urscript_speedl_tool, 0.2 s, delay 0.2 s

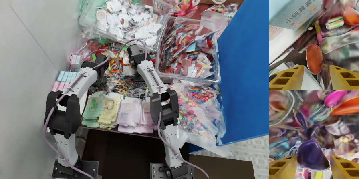R 51 837 463, 10 96 26, -1 -26 97, 46. L -198 844 389, -22 97 13, 68 6 73, 37. Camera 914, 2 91 40, 100 -2 0

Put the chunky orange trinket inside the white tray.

speedl(in_tool([0.006, -0.107, -0.055, 0.19, -0.13, 0.64]), a=5) # right
rq_move(140) # right
speedl(in_tool([0.003, 0.004, 0.019, -0.01, 0.01, 0.00]), a=5) # left
rq_move(153) # left
